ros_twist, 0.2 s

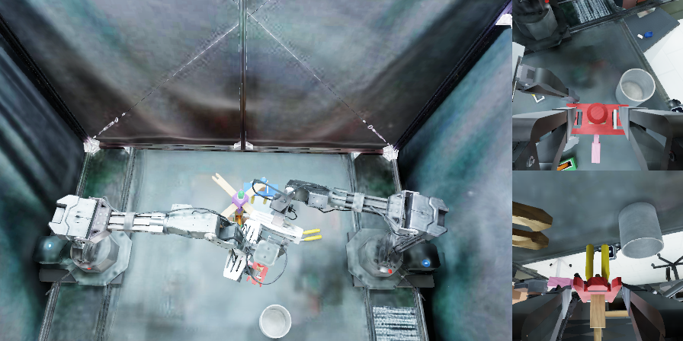R -39 -76 231, -63 26 -73, -39 -92 0, 43. L -72 -60 295, -21 -55 -81, -93 37 -1, 43. Camera -253 -18 1228, 43 -3 -90, 1 -100 3

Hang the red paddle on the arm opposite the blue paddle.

right_twist: {linear: {x: 0.000, y: 0.000, z: 0.000}, angular: {x: 0.00, y: 0.00, z: 0.00}}
right_gripper: {position: 0.000}
left_twist: {linear: {x: -0.001, y: 0.001, z: -0.002}, angular: {x: 0.00, y: 0.00, z: 0.00}}
left_gripper: {position: 0.043}
